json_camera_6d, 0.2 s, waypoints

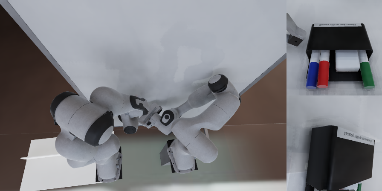R -5 106 1187, -73 -55 41, -66 72 -20, 0. L -71 78 1093, 0 -41 91, -100 6 3, 29. Camera 1289, -2 -46 -89
{"right": {"position": [-0.005, 0.106, 1.187], "rotation": [0.187, 0.417, 0.890, -0.660, 0.724, -0.201], "gripper": 0.000}, "left": {"position": [-0.071, 0.078, 1.093], "rotation": [0.066, 0.911, 0.408, -0.998, 0.059, 0.030], "gripper": 0.029}}

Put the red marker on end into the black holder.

{"right": {"position": [0.007, 0.112, 1.173], "rotation": [0.168, 0.416, 0.894, -0.656, 0.724, -0.213], "gripper": 0.000}, "left": {"position": [-0.071, 0.077, 1.092], "rotation": [0.066, 0.909, 0.411, -0.998, 0.059, 0.028], "gripper": 0.029}}
